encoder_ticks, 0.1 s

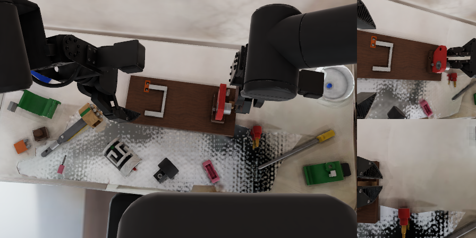R joints -101 -16 131 -101 96 -49 -3, 354 -90 32, 0 0 -100, -100 5 0, 13. L joints 75 117 50 -126 53 31 -22, 340 137 119, 3 -49 -87, -100 -7 0, 100. Camera 135 36 855, 21 2 -98, 9 -100 0
900,1869,3543,897,3139,1486,2012,13,2900,3382,2620,615,2650,2404,1794,100

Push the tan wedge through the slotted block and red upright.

904,1870,3534,898,3138,1484,2014,0,2900,3382,2620,615,2650,2404,1794,100
